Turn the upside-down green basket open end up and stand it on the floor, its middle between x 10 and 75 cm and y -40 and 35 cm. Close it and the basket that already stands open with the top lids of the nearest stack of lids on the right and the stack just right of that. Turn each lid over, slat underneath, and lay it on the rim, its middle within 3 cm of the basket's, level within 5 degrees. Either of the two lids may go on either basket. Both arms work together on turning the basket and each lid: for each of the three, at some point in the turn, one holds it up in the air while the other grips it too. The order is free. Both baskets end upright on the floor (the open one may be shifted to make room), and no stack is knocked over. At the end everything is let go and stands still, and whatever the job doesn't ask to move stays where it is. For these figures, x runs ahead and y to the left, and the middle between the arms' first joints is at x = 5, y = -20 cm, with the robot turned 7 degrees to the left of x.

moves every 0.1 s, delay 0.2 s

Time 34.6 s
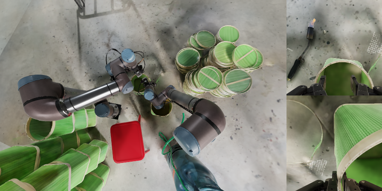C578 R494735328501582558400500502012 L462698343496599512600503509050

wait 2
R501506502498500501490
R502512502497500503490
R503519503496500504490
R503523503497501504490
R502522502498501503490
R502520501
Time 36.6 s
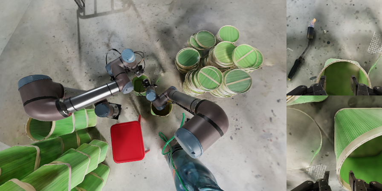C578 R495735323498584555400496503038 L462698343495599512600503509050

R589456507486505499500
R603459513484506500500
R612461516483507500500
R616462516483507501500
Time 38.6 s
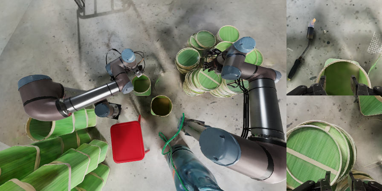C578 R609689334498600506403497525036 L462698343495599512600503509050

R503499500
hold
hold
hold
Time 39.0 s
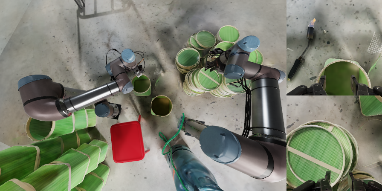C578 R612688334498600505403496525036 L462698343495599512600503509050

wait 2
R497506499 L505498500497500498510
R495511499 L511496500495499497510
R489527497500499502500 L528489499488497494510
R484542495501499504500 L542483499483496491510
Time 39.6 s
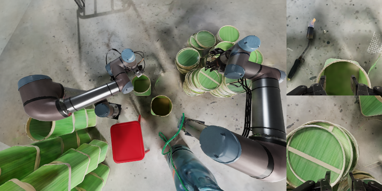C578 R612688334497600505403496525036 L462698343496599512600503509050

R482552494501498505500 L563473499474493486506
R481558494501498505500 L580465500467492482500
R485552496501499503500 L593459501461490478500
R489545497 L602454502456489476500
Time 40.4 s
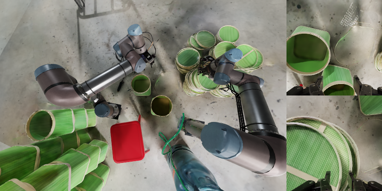C578 R606708333493600506403492524036 L495684342523591466596485524059

R498517500500500501464 L567467505470494485500
R498511500500500501464 L551475505478495489500
R498507500500500500464 L532485504486497493500
R499504500 L519492503492498496500
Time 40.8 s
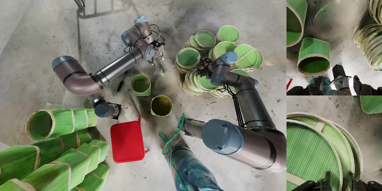C578 R605713333493600506403491524036 L516674343540570442591478537059

R499502500500500500477 L510496501495499498500
R499502499500500500489 L505499501
R499494499499499500489 L502500500
R500486499499499500489
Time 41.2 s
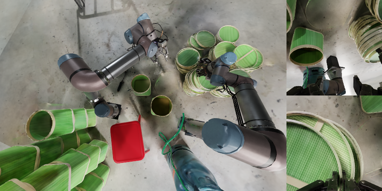C578 R605714333493599507403491524011 L522671344545563437589478540059

R499471499
R499457500
R489443496501493503490
R479435491502487507490
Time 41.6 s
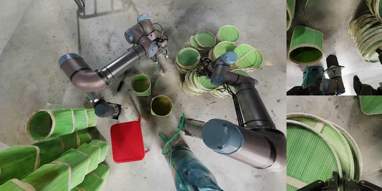C578 R605712333492600506403491524011 L523671344545562436589478541059

R461429483504477514490
R447426476506468519490
R436425471509463524490
R429424467511459527490
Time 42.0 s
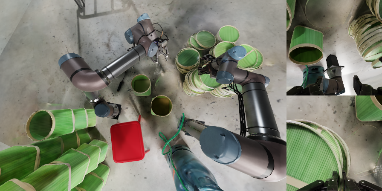C578 R600698331486599506402486514011 L523671344545562436589478541059

R426424464513458529490
R424425462514458531490
R424432460513458535490
R424440458512457538490
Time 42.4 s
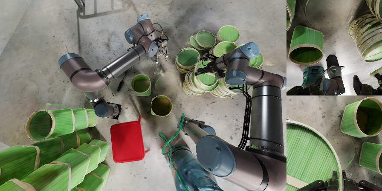C578 R584681323463593504409465480011 L523671344545562436589478541059

R427461457509458543490
R430479458506458547490
R437504460502462549490
R443521461499465551490
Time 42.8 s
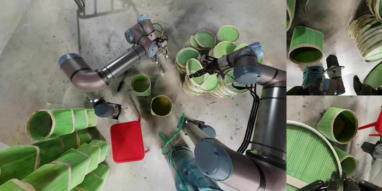C578 R565667313437577493437444447011 L523671344545562436589478541059

R452530465498472547490
R459534468496478543490
R470528475497485534490
R478522481497490526490
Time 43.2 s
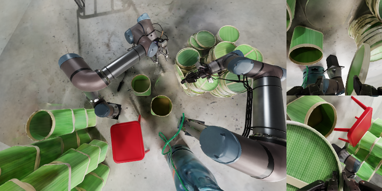C578 R551671304417546470483427434011 L523671344545562436589478541059

R486513487498494517490
R492507492499497510490
R495503496499498506490
R497501498
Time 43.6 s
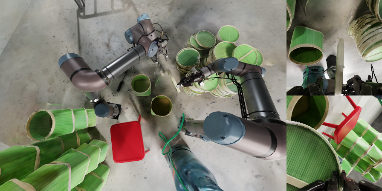C578 R545677299412525461508424435011 L523671344545562436589478541059

hold
hold
hold
hold
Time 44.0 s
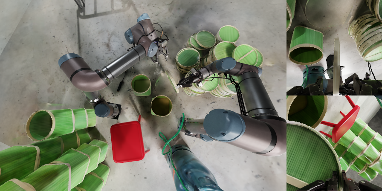C578 R544678298411521459511424436011 L523671344545562436589478541059

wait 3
L502504496
L504508492
L508516484
L511522476
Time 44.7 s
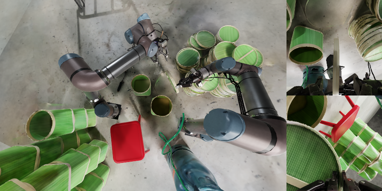C578 R544678298411521459512424436011 L523671343545562436589478541059

L513524474
L514524474
L515522476
L515521477
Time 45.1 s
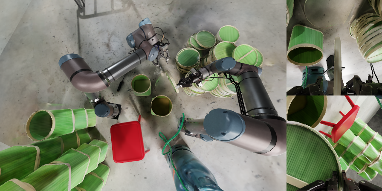C578 R544678298411521459512424436011 L525676339545562436589478541059

L513518480500500500460
L512516482500500500460
L508512488500500500460
L505508492
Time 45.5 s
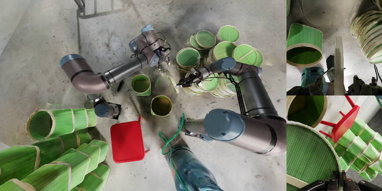C578 R544678298411521459512424436011 L529681333545562436589478541059

L503505496500500500460
L502503498500500500464
L501502499500501500480
L501502499500501500480
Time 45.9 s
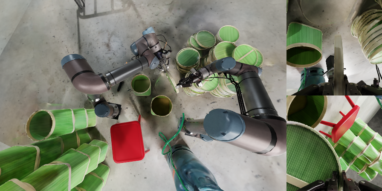C578 R544678298411521459512424436011 L530682331545562436589478541020

L500502499500501500481
L500501499
hold
hold
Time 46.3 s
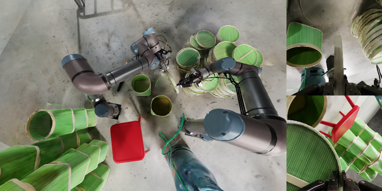C578 R544678298411521459512424436011 L530683331545562436589478540019

hold
hold
R501500501500500500525
R501500501500500500525
R501500501500500500525
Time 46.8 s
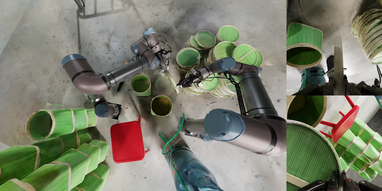C578 R544678298411521459512424436011 L530683331545562435589478540019

R501500501501500500525
R507498503500500499517 L500498501
R513497506 L500498502
R530493514 L500498502
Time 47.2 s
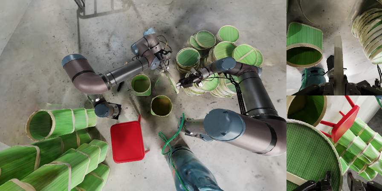C578 R544678298411521459512424436035 L530683330544562435589478540019

R546489520 L500498501
R568491527498506494500 L499500499498499503490
R585494531496511488500 L499502497496499505490
R596501532492519479500 L498505490491498513490
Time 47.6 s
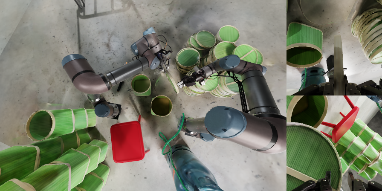C578 R551676301411522459511424436036 L530683331544562435589478540019

R602508530489525472500 L498509485486498520490
R604512528488531466500 L496514475478497531490
R605514525487534463500 L494517468472496540490
R606515523486536461500 L493524462468495548490
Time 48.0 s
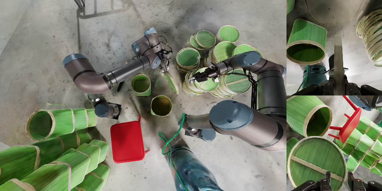C578 R572676309411533470491421440036 L530684329540562432590489543019

R606515521486537461500 L492529458466495553490
R607514520486537460500 L493538457466496556490
R608512519487537460500 L493546457466497558490
R610511519487536460500 L494554458467498558490
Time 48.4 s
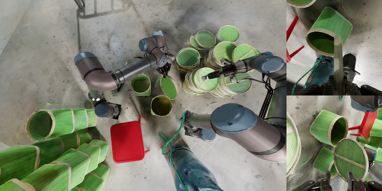C578 R598680315419558489451424457036 L528689321521554418584533543019

R611511519488535460500 L495560459468498558490
R612511520488535461500 L495563460470499556490
R613511520489535461500 L496565462471499555490
R610511519489535462500 L496559466475500549490
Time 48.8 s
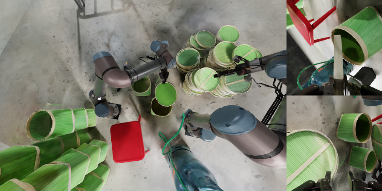C578 R624684319442581502419443485036 L527702311501534406556578529019

R608512518490536463500 L497553470478500543490
R596510515492533468500 L498540477483501533490
R584509513494531471500 L499530483487501525490
R564506509497524478500 L499520489492500516490
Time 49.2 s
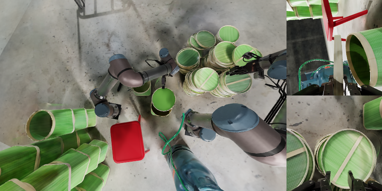C578 R650687324472596506405472514036 L525716303492511401518598509019

R548504507498519484500 L500512493495500510490
R530502505499512490500 L500507496498500506490
R517502503499507494500 L500504497499500503490
R509501501500504497500 L500502498
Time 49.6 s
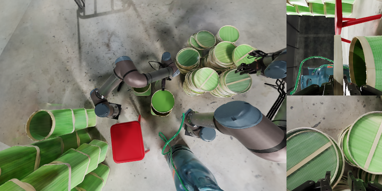C578 R667688326493600506407492536036 L525721300491501400502600501019

R504500501 L500502498
R502500501 L500501498
hold
hold
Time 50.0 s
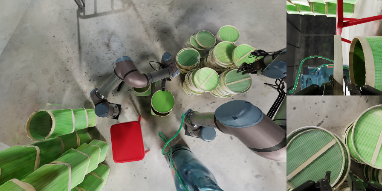C578 R670689327497600506409495540036 L525722300491501400500600501019

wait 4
R498506500 L501506500
R496512500 L501512500
R490528500501499501500 L502525497
R484542500 L502536494
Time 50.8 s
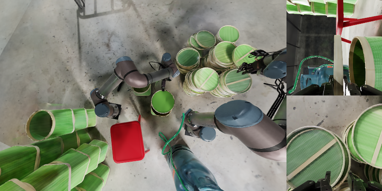C578 R670689327497600506409495541036 L525722299491500400500600500019

R482552500502499502500 L501536490
R481558500 L500533488
R485552501 L500526487
R489544501 L499521486
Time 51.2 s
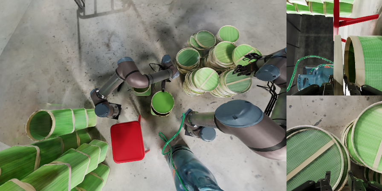C578 R668698327497600507409494540036 L526729298491500400500600500019

R493537502 L499516487
R496531502 L499513489
R497526502 L499509492
R498522502 L500506495
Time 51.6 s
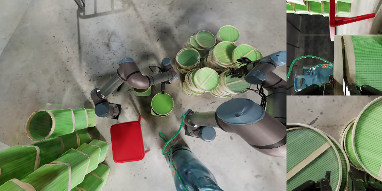C578 R665709327496600508409493540036 L525735295491500400500600500019

R498516502500500501464 L500504497500500500526
R499511501500500501464 L500502499500500500526
R499506501500500501464 L500501500500500500526
R500503501 L500501500500500500526
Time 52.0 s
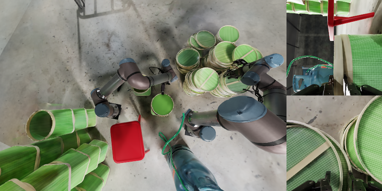C578 R664715327495600508409493540036 L525736293491500400500600500019

R500501501500500500477 L501501508500500500525
R500501500500500500490 L502500515500500500509
R500493500500500500490 L504497532501500498515
R500485500500500500490 L506493547501500496515
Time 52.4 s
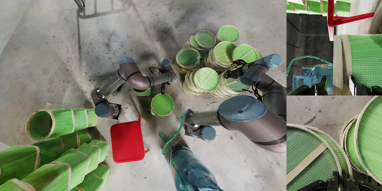C578 R664716327495600508409492540010 L525737293491500400500600500045

R499469500 L511479558506502485515
R499454500 L516466564510503475515
R486441497503495503490 L523449563516504463509
R472433493505490506491 L528436560520505455500
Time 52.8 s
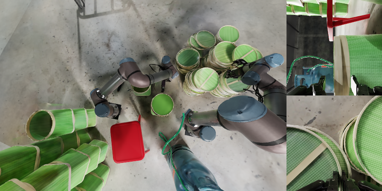C578 R664713327495600507409492540009 L527735303490503401505600502055

R447430487509481511491 L533425558523505449500
R427429482511474515491 L536418556524506446500
R409431478512468519491 L538416556525506445500
R398433476513465521491 L539415558526505445500
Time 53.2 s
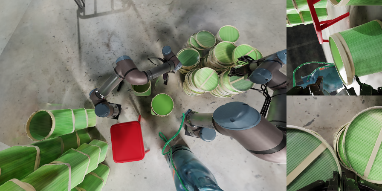C578 R658699326489599510406486532009 L533722317490520403538591515060

R391435473513464523491 L539415560526505445500
R387435472513464524491 L540415563526505445500
R386436469513465526491 L539416562526505445500
R386436467513465527491 L538417561526506446500
